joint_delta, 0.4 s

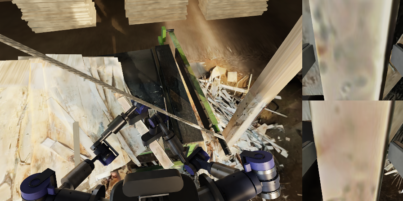R joints 132 -110 -100 -77 -7 121 4, 374 -27 943, 0 0 -100, 49 -87 0, 73. L joints 31 105 -56 -52 -24 106 -82, 534 61 943, 0 0 -100, 48 -88 0, 73. Camera -105 6 2148, 57 -4 -82, -9 -100 -2

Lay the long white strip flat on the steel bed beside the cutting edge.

R500500500500500500500460 L501499503498499500496517
